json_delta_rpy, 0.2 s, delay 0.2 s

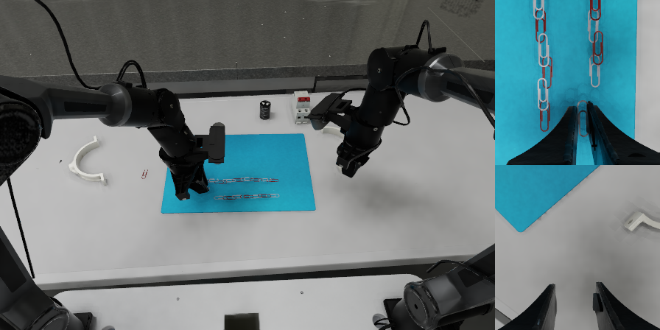R 260 -222 99, -3 0 -100, 75 -66 -2, 26. L 275 75 34, 2 -30 -95, -100 2 -3, 8. Camera -148 -5 596, 64 -2 -76, -4 -100 0

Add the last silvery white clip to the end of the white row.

{"right": {"grip": 0.27}, "left": {"position": {"x": -1.5, "y": 0.8, "z": -1.6}, "grip": 0.00}}
